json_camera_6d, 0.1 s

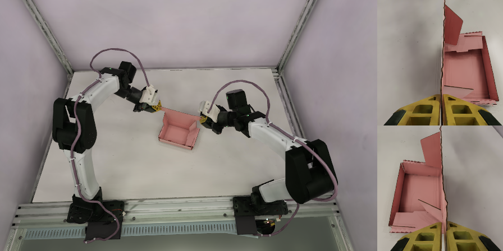R 55 -22 893, -73 1 68, 30 -90 33, 0. L -122 -70 915, 78 40 49, -27 91 -32, 0. Camera 900, 1 -53 -85
{"right": {"position": [0.055, -0.022, 0.893], "rotation": [-0.614, -0.444, -0.653, 0.296, -0.896, 0.331], "gripper": 0.000}, "left": {"position": [-0.122, -0.070, 0.915], "rotation": [0.570, -0.117, -0.813, -0.266, 0.910, -0.318], "gripper": 0.000}}

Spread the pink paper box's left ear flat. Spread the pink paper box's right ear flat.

{"right": {"position": [0.051, -0.015, 0.888], "rotation": [-0.595, -0.451, -0.665, 0.259, -0.891, 0.373], "gripper": 0.000}, "left": {"position": [-0.126, -0.061, 0.911], "rotation": [0.555, -0.177, -0.813, -0.259, 0.892, -0.371], "gripper": 0.000}}
